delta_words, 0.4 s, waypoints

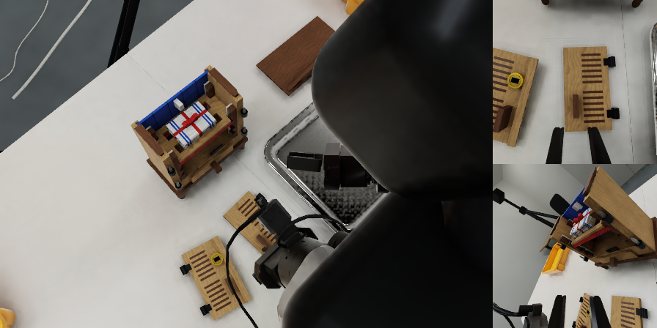R 79 692 257, -97 21 10, 23 80 55, 20. L 50 805 136, -42 78 46, 72 -2 69, 20. Camera 884, 0 94 34, 100 0 0

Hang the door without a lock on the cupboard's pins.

R right 0 open 1 L left 18 down 51 away 18 ccw 1 close 1
